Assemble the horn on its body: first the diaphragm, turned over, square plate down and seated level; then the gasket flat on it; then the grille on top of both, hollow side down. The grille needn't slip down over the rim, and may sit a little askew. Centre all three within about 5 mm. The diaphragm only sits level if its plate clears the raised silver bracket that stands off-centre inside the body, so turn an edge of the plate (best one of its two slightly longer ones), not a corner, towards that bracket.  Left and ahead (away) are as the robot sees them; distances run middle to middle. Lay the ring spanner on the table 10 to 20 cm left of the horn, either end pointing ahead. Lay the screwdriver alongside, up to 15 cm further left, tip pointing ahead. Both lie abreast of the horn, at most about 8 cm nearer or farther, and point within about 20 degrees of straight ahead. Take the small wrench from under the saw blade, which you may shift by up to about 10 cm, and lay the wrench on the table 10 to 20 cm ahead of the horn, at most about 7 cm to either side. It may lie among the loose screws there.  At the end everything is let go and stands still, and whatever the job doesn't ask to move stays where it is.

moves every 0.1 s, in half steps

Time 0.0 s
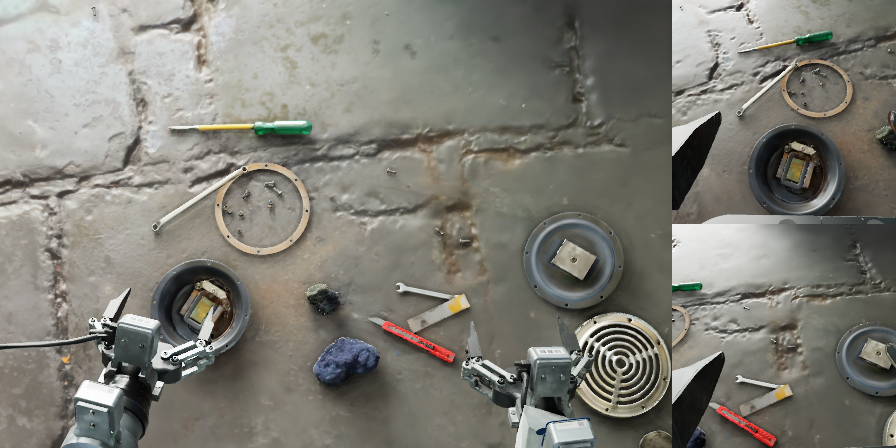C576 R551776286494556583600502505102e568702139 L450779293520557580597499476102e415702151

R493504505500496500500e505506505
R476518518500484498500e517522522
R456538532499470494500e532542544
R446558544499458490500e548556568
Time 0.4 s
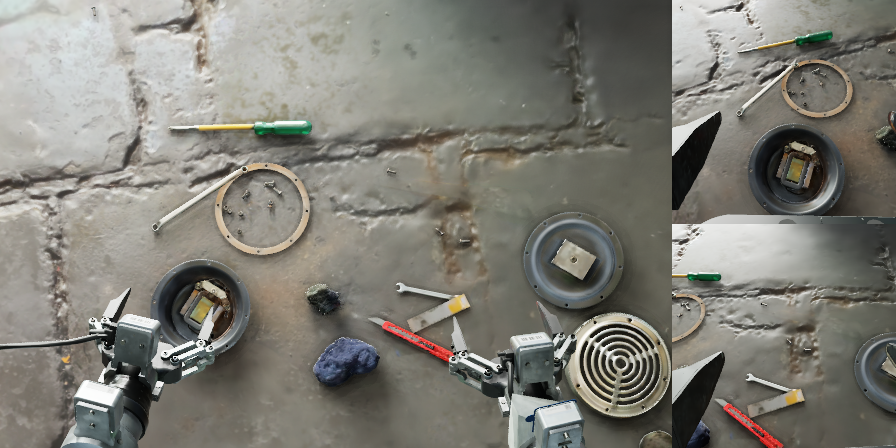C576 R544780290483556581598500521102e573707146 L450779293520557580597499476102e415702151

R446576550496448486500e559564591
R465592551491444479500e568562610
R497600551486444474500e574554625
R535600550481448468500e576540635
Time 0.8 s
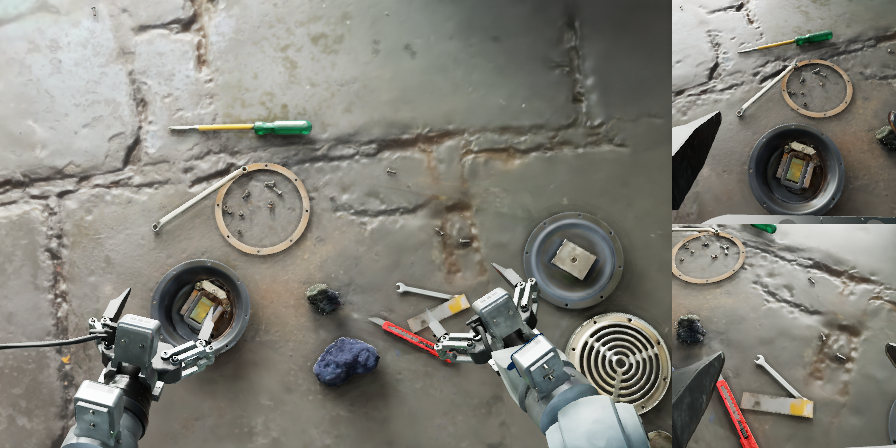C576 R538799299462567564580489559102e586718167 L450779293520557580597499476102e415702151

R580596549479454465500e576524637
R616580548475462463500e571508633
R648560546474472461500e566492622
R656534545477482465500e558482607
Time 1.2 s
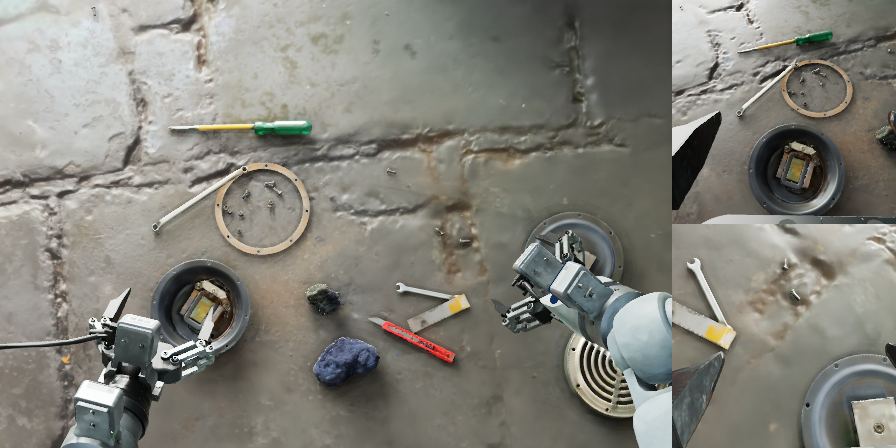C576 R562813308468585541558484580102e600720192 L450779293520557580597499476102e415702151

R646516536478490471500e547478586
R619504526483496478500e533480564
R575500516490498487500e519486536
R531502504495500495500e508494515
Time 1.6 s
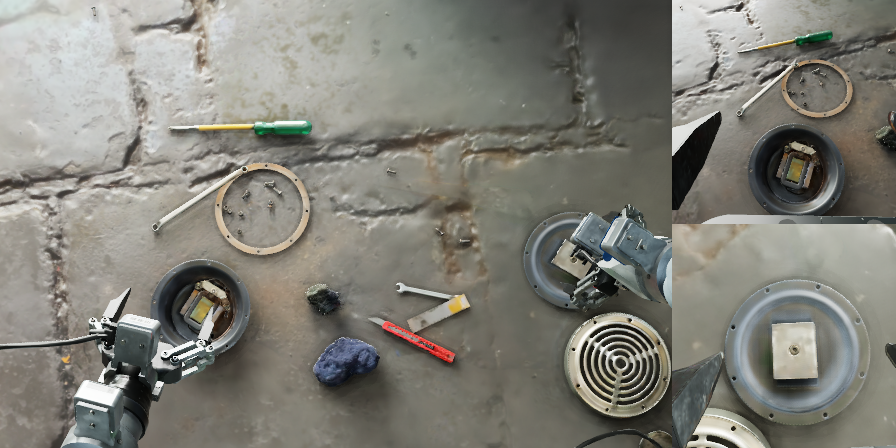C576 R582814312478593531553485583102e606716204 L450779293520557580597499476102e415702151

R506502499
hold
hold
hold
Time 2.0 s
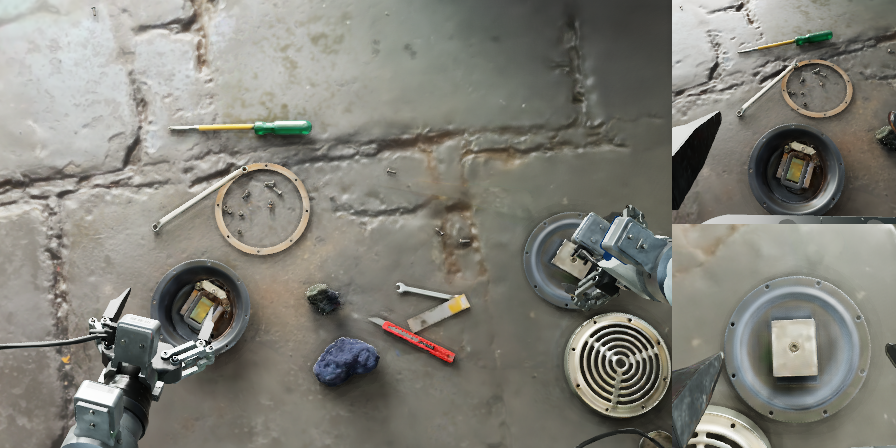C576 R582814312479593530553485584102e606716204 L450779293520557580597499476102e414702152

R502518500501500496476 L517494506494510489494
R504538497501502494476 L536488511489518477494
R499550492501502492460 L533478522488522475495
R499550492501502492471 L535478519488522473500e445518550
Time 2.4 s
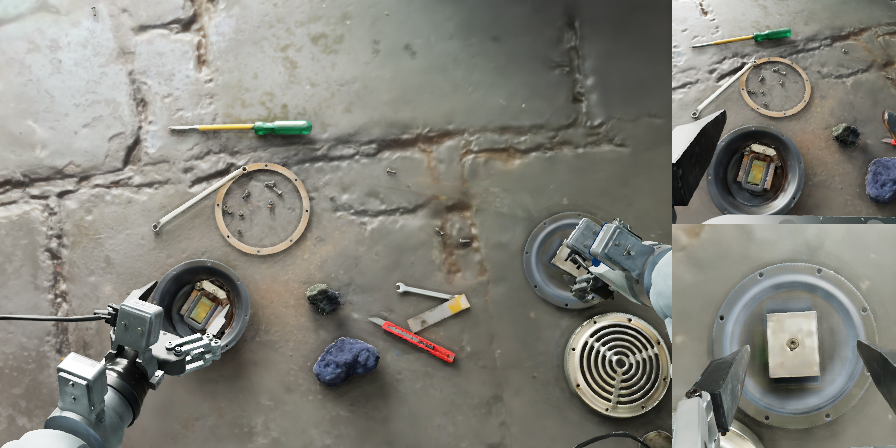C576 R583821312484593532553481583065e604718205 L458777295540559571592480465096e408705157

R497540494499502496482 L533480520488520475500
R501530496500500500495 L535484517488522475500
R502518502 L535484519488522473493
R502514502 L531486520486520476493
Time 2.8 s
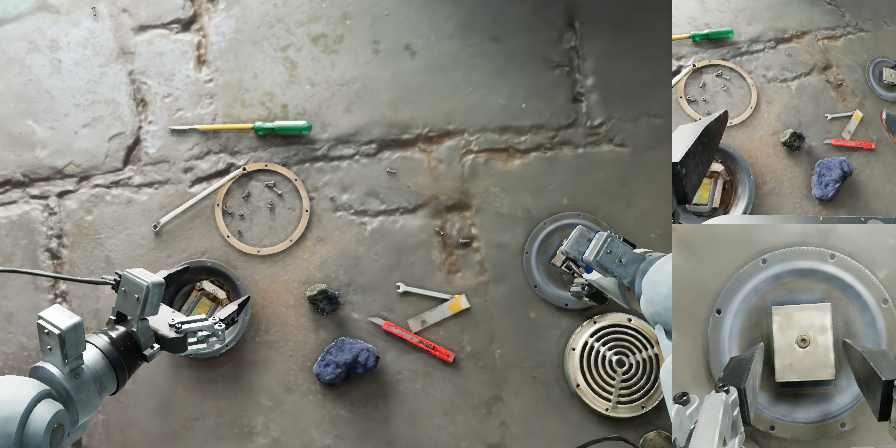C576 R584827311485593532553480582054e602720205 L467773297562555557579459454093e398709169

R498508502500500500460 L533486520486520476494e442514579
R498502500500500500460 L535486519488522473500e436508588
R498500500500500500460 L534492515486524476500
R496500501500500500462 L534492515486522476500
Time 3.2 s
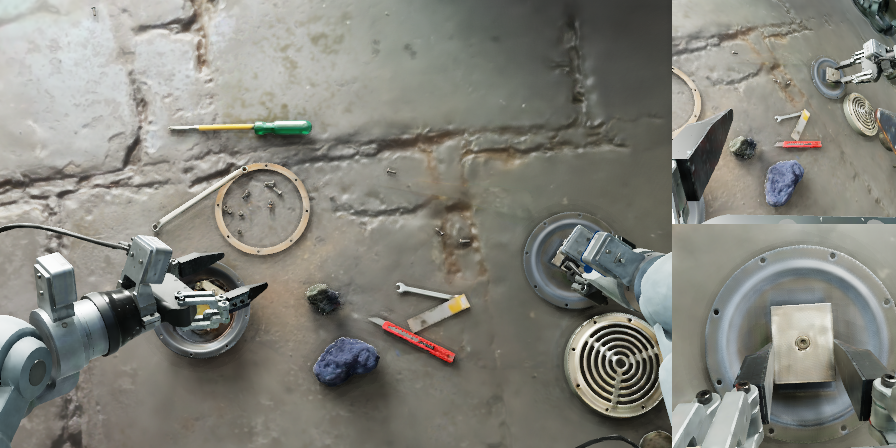C576 R584827312485594532553480582039e602720205 L475769300580545540560440448089e388712186

R496500501500500500462 L535488517486520474493e463508592
R496500501500500500462 L535490517486520474493e461500598
L533490516486522476495
L532488514486522474500
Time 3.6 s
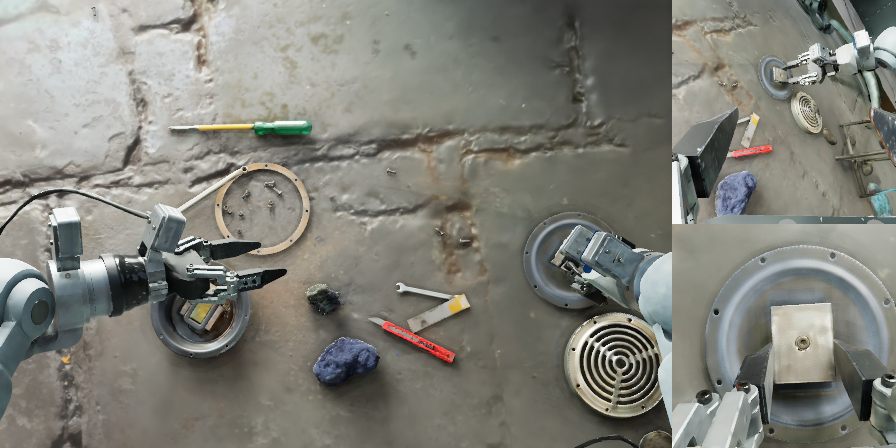C576 R584827312485594532553480582039e602720205 L483765302593530522538424446083e384714204

L524480515486522474500e489502594
L520476513484522474500e487494597
L512470510486522476500
Re492506497 L511462508486520476500
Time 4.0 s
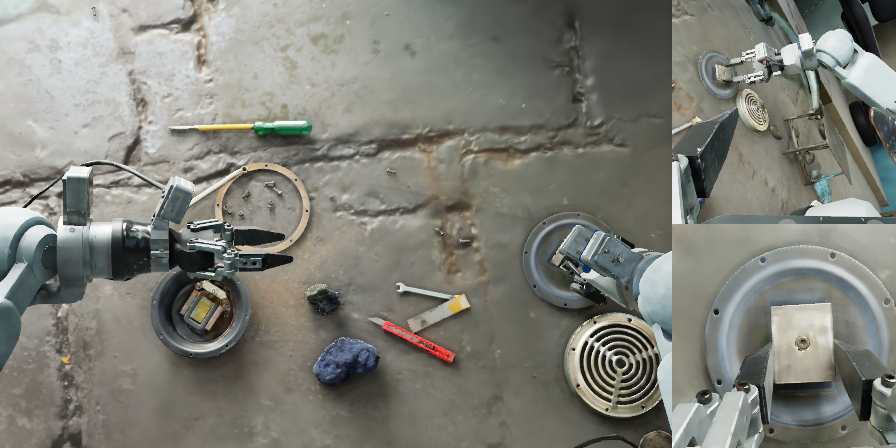C576 R583827312485594532553480582039e602720205 L488758303599512504512414451083e383714221

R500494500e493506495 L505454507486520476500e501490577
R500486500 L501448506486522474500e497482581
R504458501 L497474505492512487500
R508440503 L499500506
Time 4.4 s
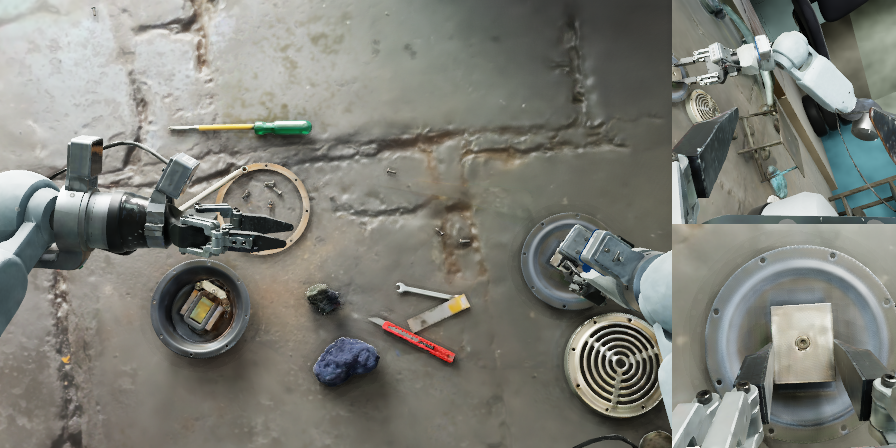C576 R583823311485594531553481583039e602720204 L488749304600498493495410456083e383713233

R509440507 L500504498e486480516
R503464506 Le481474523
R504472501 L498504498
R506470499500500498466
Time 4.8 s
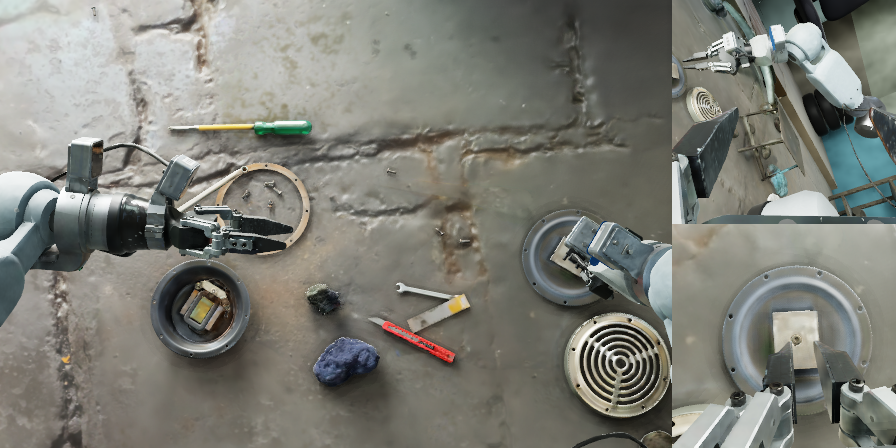C576 R582815312485594532553480583008e604718202 L488750304600498492495410457083e381710235

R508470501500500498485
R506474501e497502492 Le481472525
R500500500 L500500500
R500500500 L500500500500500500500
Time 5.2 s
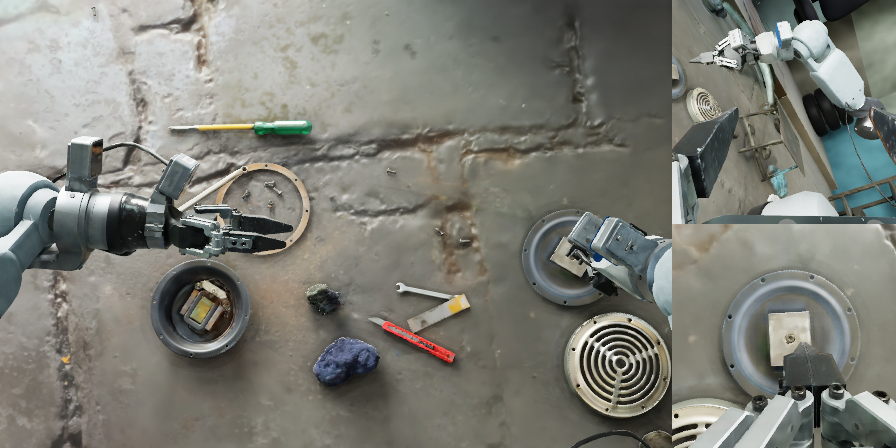C576 R582812312485594532553480583000e604718202 L488750304600498493495410457083e379708237

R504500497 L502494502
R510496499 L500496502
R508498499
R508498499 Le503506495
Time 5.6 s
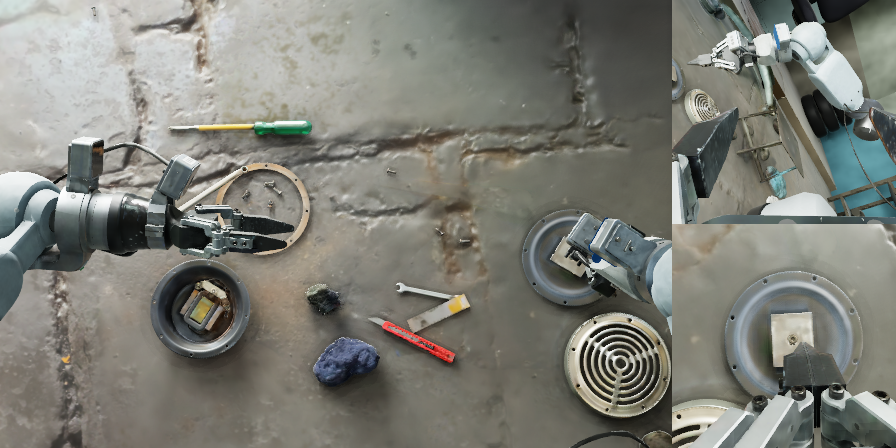C576 R582812312485594532553480583000e604718202 L488749304600497493495410457083e380708237

R506506499500500498520
R504514499500500498520 Le493490509
R500520498500500500537 Le493488511
R496522499500500500525
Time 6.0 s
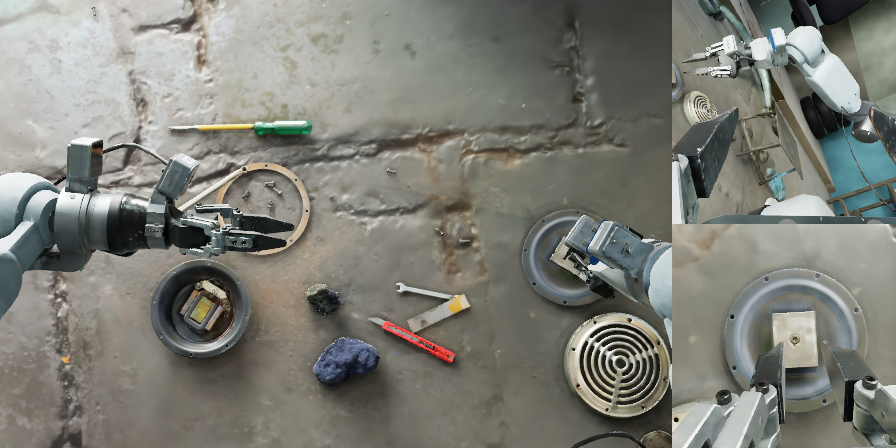C576 R582814311485594532553480583032e603719202 L488749304600497493494410457083e379707237

R502526500498500500527
R502532502498500500516
R508534503500500498509e479518507
R506534501e478518505
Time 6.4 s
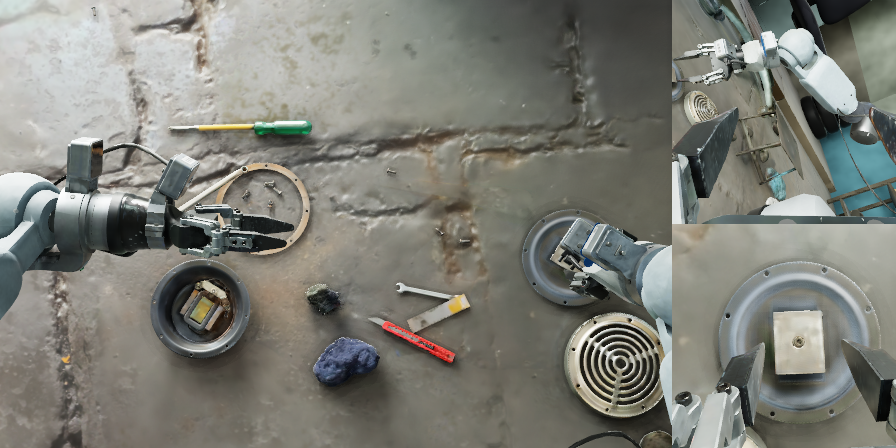C576 R582820312485594532552480583053e601721203 L488749304600497493494410457083e379707237

R506528501
R510522503
R507514503
R504514501
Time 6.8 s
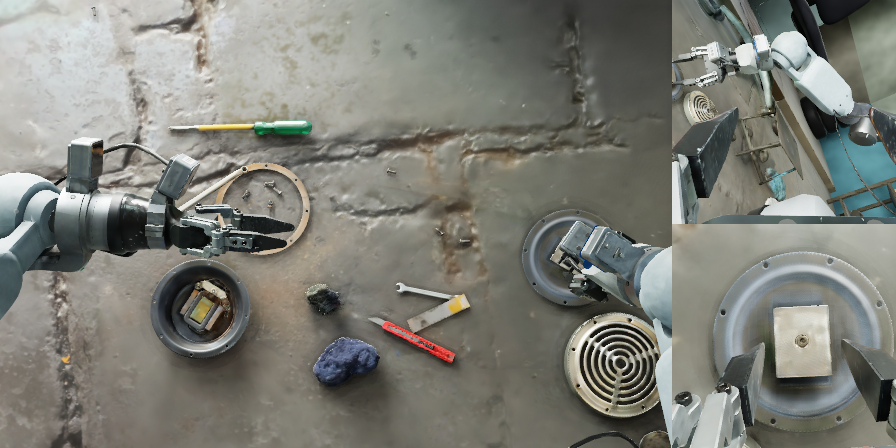C576 R583824312485594532552480583053e599722204 L488749304600497493494410457083e379707237

R505514503
R504516501
R504514501
R504512501
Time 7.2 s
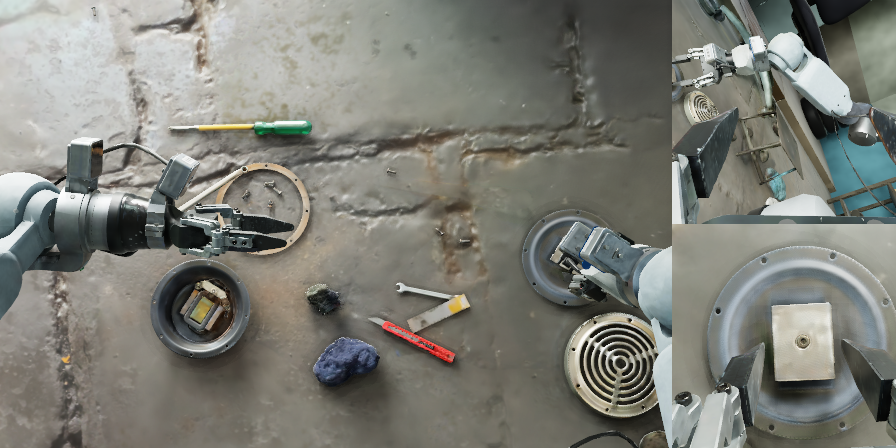C576 R583827312485594531552480583053e598723205 L488749304600497493494410457083e379707237

R504506501500500500460
R502502500500500500460
R502502500500500500460
R502502502500500500462
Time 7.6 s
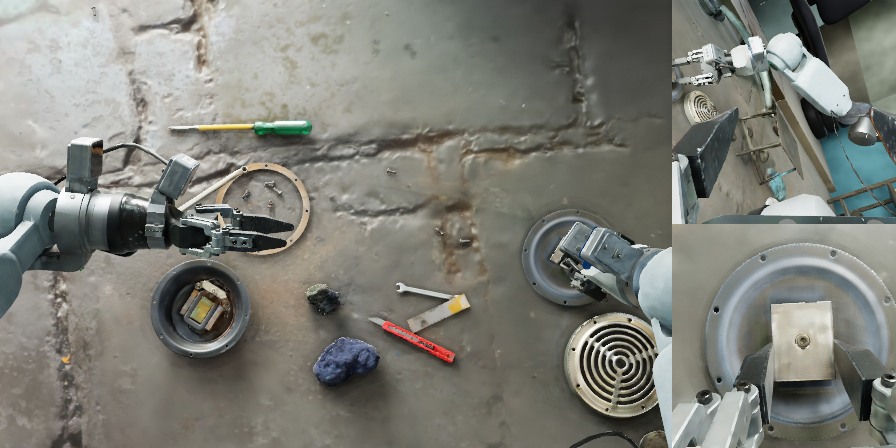C576 R584827312485594531552480583039e598723205 L488749304600497493494410457083e379707237

R502500500500500500462
R502500500500500500462
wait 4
R500494500
R500486500
R500452502
R503420504
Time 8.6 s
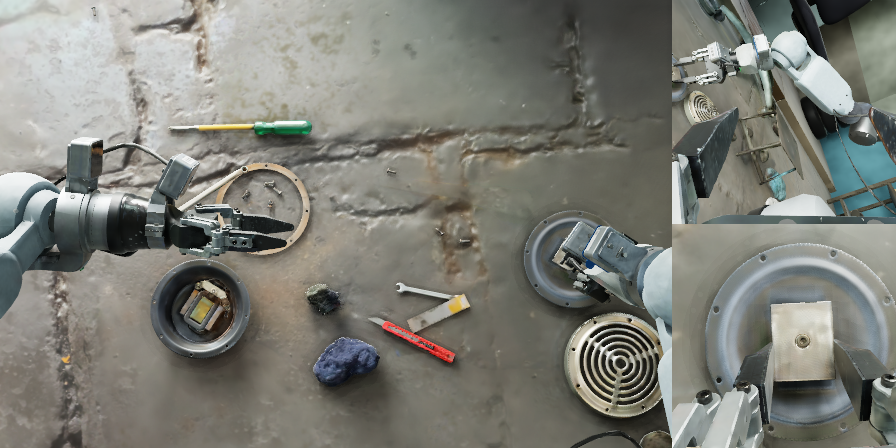C576 R584822311485594530553482583039e600721204 L488749304600497493494410457083e379707237

R499402508
R495402509
R495440507
R499476506
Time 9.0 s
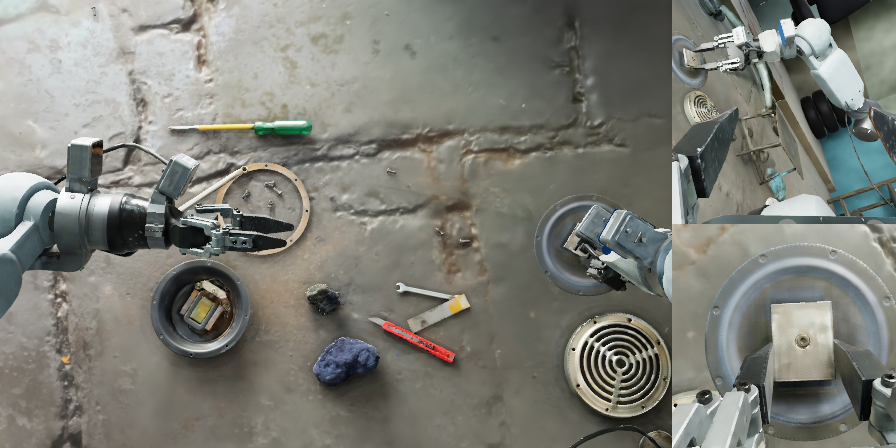C576 R584807313485594532552480583039e604718202 L488749304600497493494410457083e379707237

hold
hold
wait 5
R492502497500500502490e498500500
R471506492497500510490e496502501
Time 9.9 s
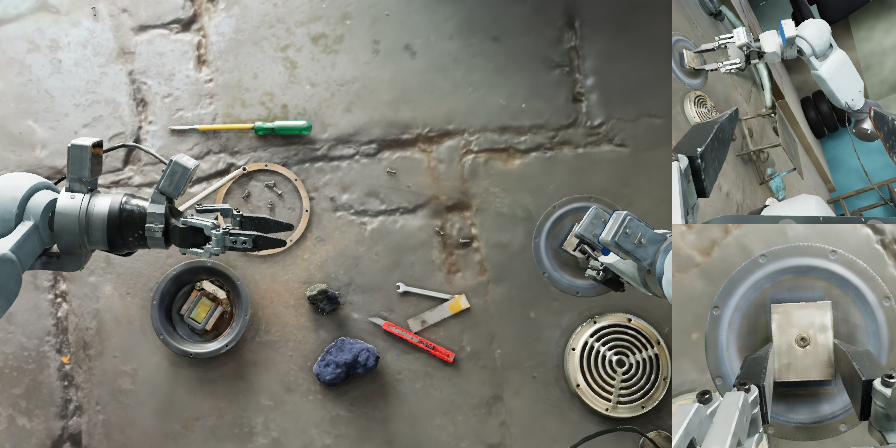C576 R582807312483594531553482583039e604718202 L488749304600497493494410457083e379707237

R441510482495498519490e494506501
R411514472490496530490e488510502
R388510463489494540490e486512502
R373502461488494546490e484512500
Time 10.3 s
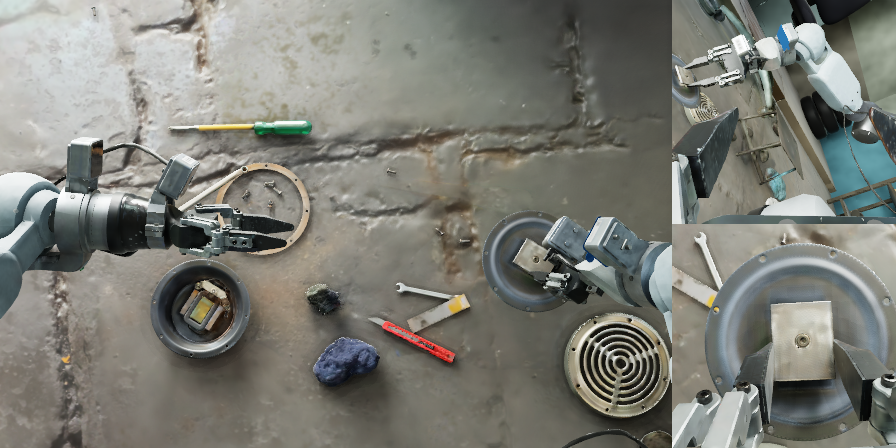C576 R563808306460588525553500585039e602719202 L488749304600497493494410457083e379707237

R361490459487496550490e482514501
R351474459488496556490e480516501
R353456462490496560490e478516501
R362440467491498562490e476516501
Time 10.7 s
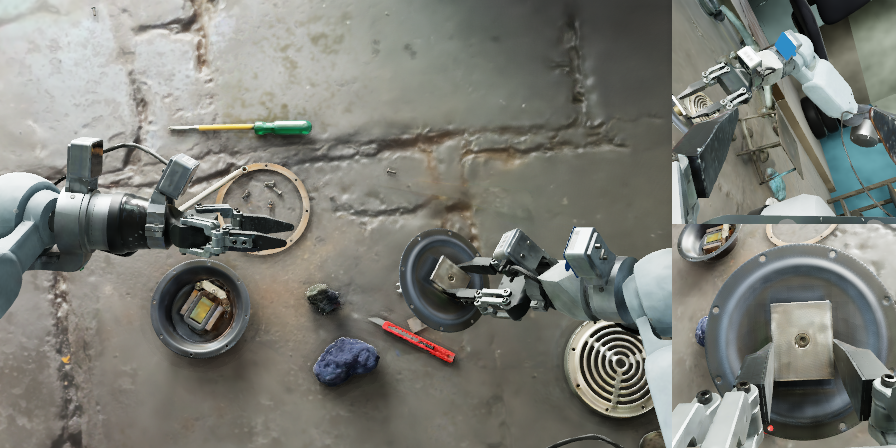C576 R532799299426565517544528585039e599722202 L488749304600497493494410457083e379707237

R371426472491500564490e476518501
R386414480493502564490e474518502
R405408487497504563490e476516501
R425404497499506561490e476516501
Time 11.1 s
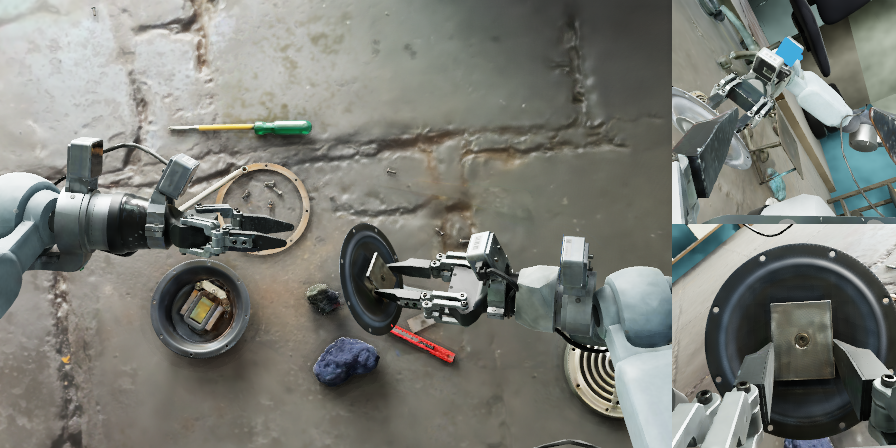C576 R510778296405524518528548583039e594725202 L488749304600497493494410457083e379707237

R446406502498508555490e476516501
R463410507499508553490e476514501
R477420511499510549490e478512503
R488434514500512540490e480510501
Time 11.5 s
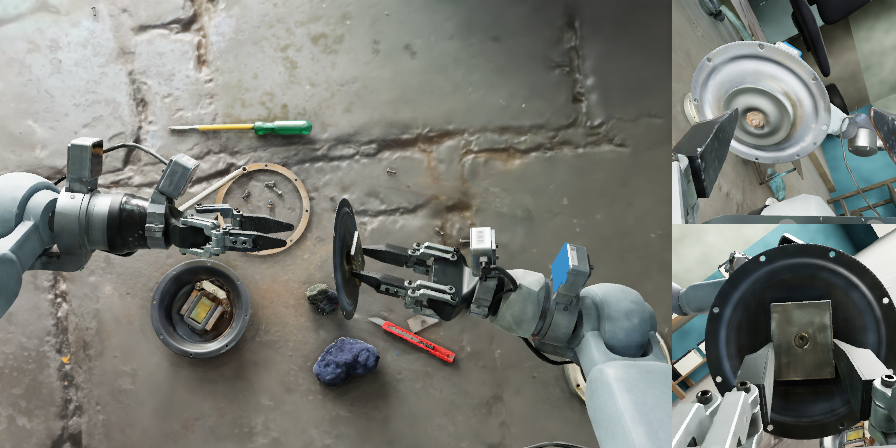C576 R504759299404488525514556581039e590728202 L488749304600497493494410457083e379707237

R496444513501510534490e484510500
R501456510500508528490e486508500
R503472510501506518490e488506502
R501484506501504510490e492504501
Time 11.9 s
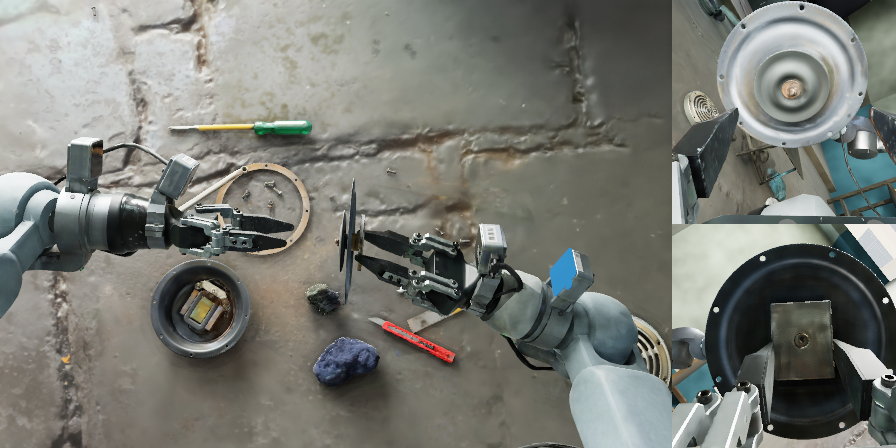C576 R505750301409472530508558581039e588729202 L488749304600497493494410457083e379707237

R498494502e496502501
hold
hold
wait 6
L524502501
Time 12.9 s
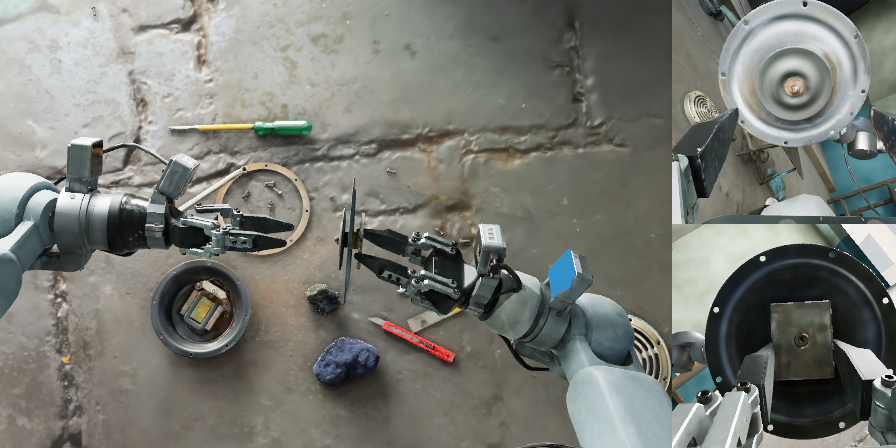C576 R505750301409470530508558581039e587729202 L489749304600497494495410457083e379707238

L542504500
L538498497
L530498498e500496516
L528500500e499492518
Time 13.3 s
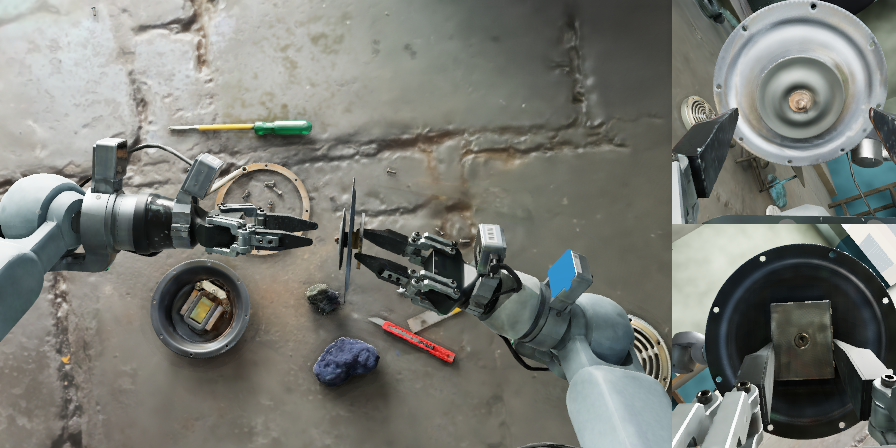C576 R505750301409470530508558581039e587729202 L496750305600497494494410457083e381709239

L527502494
L524502497
L520498497
L516498498e498492512
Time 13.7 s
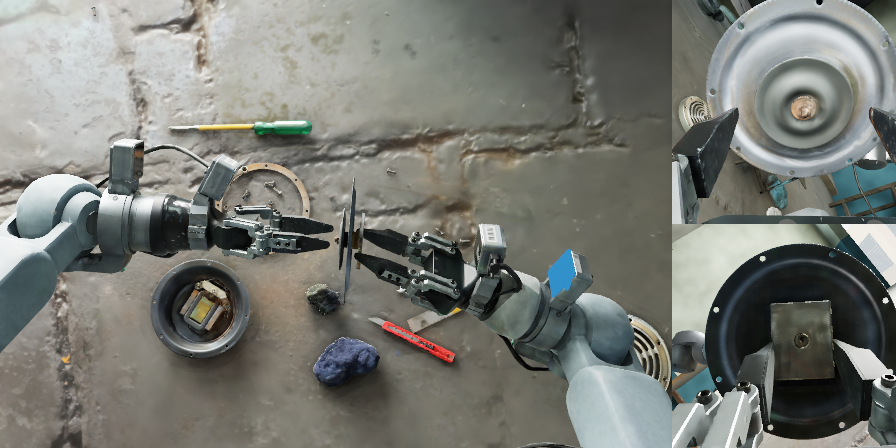C576 R505750301409470530508558581039e587729202 L500750304600497494494410457083e382709241

L516498498e496488517
L514502496
L512500498
L512500500
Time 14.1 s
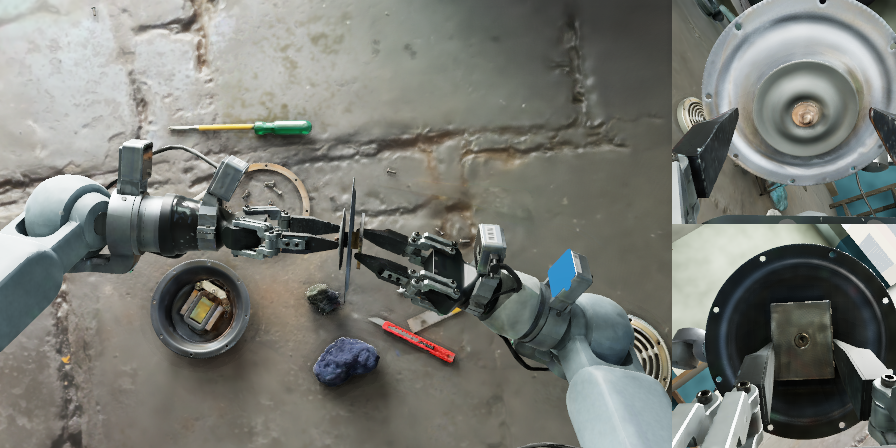C576 R505750301409470530508558581039e587729202 L502750304600497493495410457083e382708243

L510498499500500498460
L506500497498500500460e497492507
L502500498498500500460e495492507
L502500498500500500460
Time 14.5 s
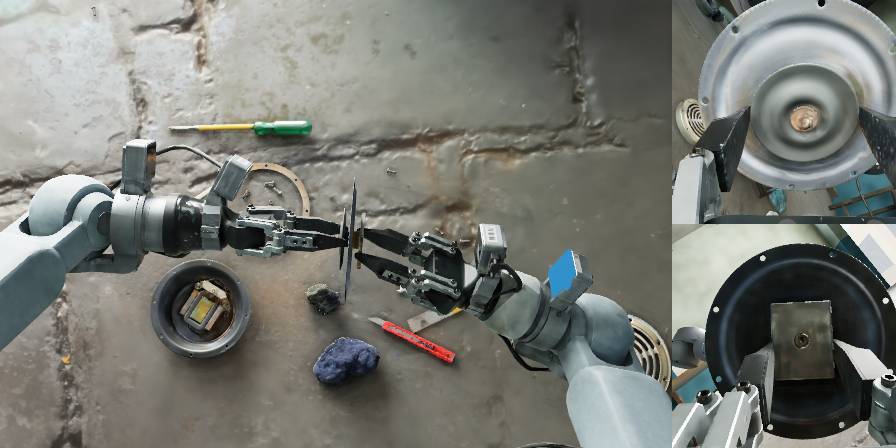C576 R505750301410470530508558581039e587729202 L503750304600497494495410457068e382707244

L502500498500500500460
L502500498500500500460
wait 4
R500500500500500500516
R500500500500500500516
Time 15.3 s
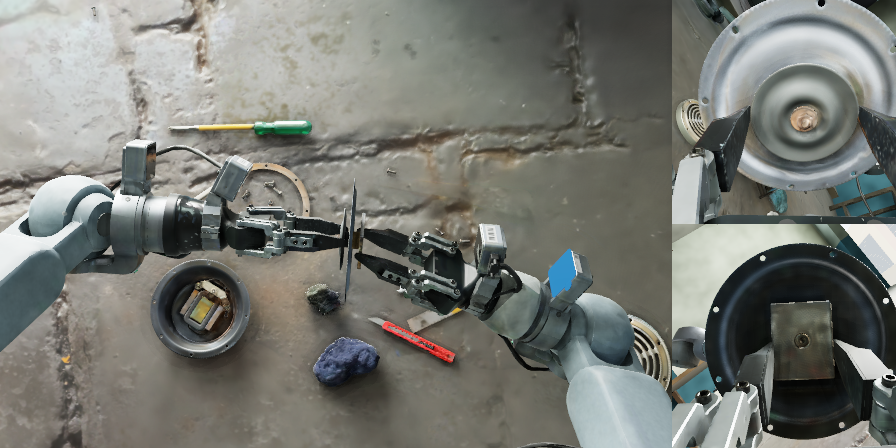C576 R505750301409470530508558581045e587729202 L503750304600497494495410457068e382707244

R500500500500500500514
R500502500498500500505
hold
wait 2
R522502499 L482502501502502502490
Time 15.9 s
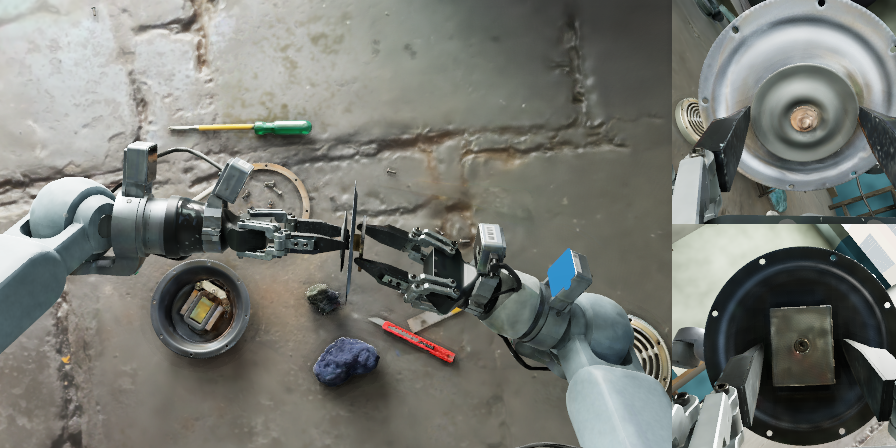C576 R505749301410470530507558581054e588729202 L503750303600497493494410457068e382707244

R542502496 L466508501503502504490
R558510496501502492506 L457526496508506513490
R560516496500502486506e552468497 L460538488515512520490
R562522495499502478505e564458495 L461542483518516526490
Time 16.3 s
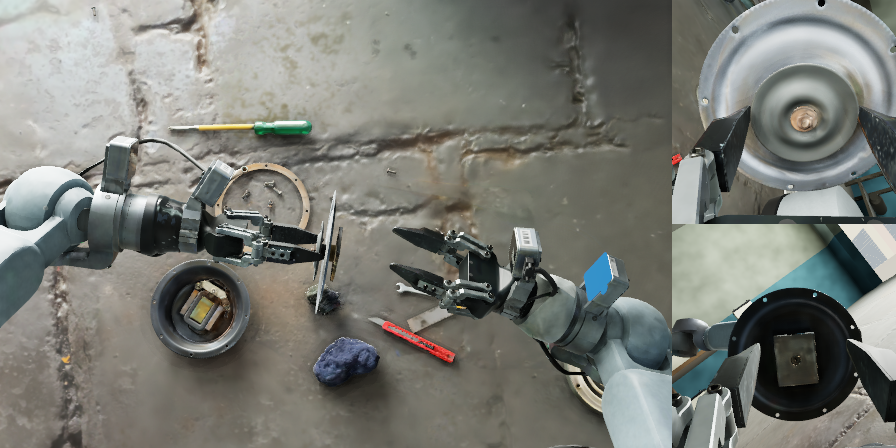C576 R516752300408476531512558581059e595725201 L495756301599508487501413450068e379703245

R558528494500502472500 L463546483520516527490e479460521
R558528494500502472510 L465546481520516527490e481460521
R562528493500502470509 L464546477520518527490
R564528495500502470506e557448490 L464546477520518527490
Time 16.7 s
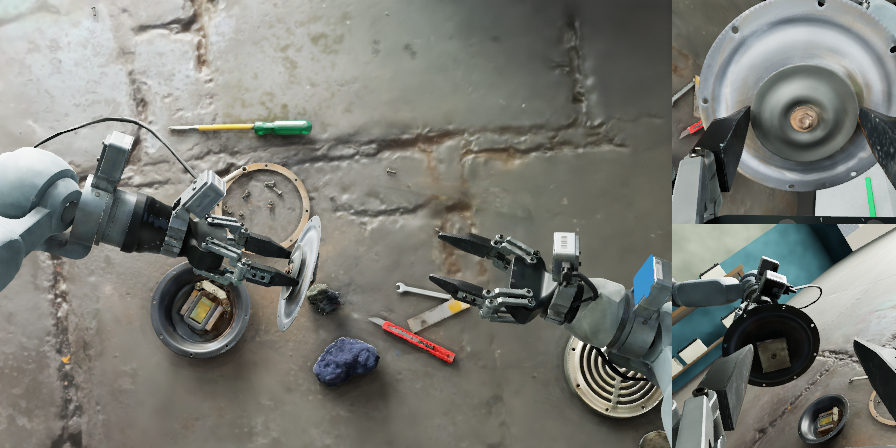C576 R528758299406496533526554580068e606716199 L488766297592531478511423437068e375696248

R562528495500502470500e555446492 L467546478520518527490
R559530492500502470509 L467544478520518527490
R559528492500502470509 L467544478520518527490
R562528493500502470507 L465544479520518527490
